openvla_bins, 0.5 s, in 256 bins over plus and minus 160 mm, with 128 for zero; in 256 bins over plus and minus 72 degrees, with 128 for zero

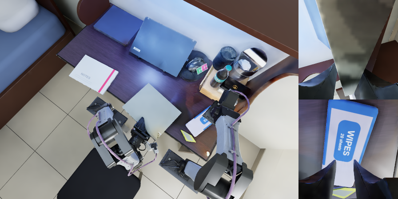R 313 95 799, 24 4 97, 74 64 -21, 29. L -38 118 833, 54 -65 53, -21 51 83, 32. Camera 853, 0 -31 -95

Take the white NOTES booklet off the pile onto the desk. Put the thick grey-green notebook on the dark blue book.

128 128 128 128 128 128 81 133 100 82 119 120 131 0
